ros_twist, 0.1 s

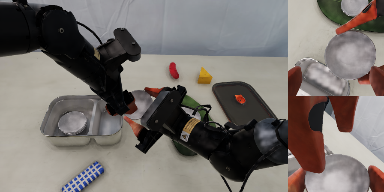R 301 -1 146, 67 71 -22, 72 -56 40, 77. L 310 39 177, 34 -37 -87, -87 -48 -13, 87. Camera -7 -6 485, 71 -1 -70, 1 -100 2

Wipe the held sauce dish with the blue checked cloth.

right_twist: {linear: {x: 0.002, y: -0.002, z: 0.008}, angular: {x: -0.15, y: -0.21, z: 0.03}}
right_gripper: {position: 0.065}
left_twist: {linear: {x: -0.161, y: 0.129, z: -0.095}, angular: {x: 0.16, y: 0.30, z: 0.30}}
left_gripper: {position: 0.083}
